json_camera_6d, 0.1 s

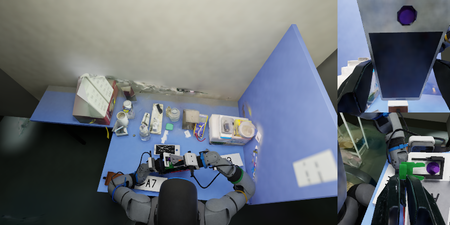R 30 242 751, -92 29 25, -13 -86 49, 7. L 21 234 817, 85 -35 -38, 13 86 -49, 64. Camera 1026, 2 -50 -87
{"right": {"position": [0.030, 0.242, 0.751], "rotation": [-0.358, -0.421, -0.833, -0.135, -0.860, 0.492], "gripper": 0.007}, "left": {"position": [0.021, 0.234, 0.817], "rotation": [-0.502, -0.370, -0.782, 0.134, 0.860, -0.493], "gripper": 0.064}}

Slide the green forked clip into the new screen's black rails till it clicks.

{"right": {"position": [0.026, 0.243, 0.750], "rotation": [-0.351, -0.424, -0.835, -0.141, -0.858, 0.495], "gripper": 0.002}, "left": {"position": [0.021, 0.235, 0.817], "rotation": [-0.502, -0.371, -0.781, 0.133, 0.859, -0.494], "gripper": 0.052}}
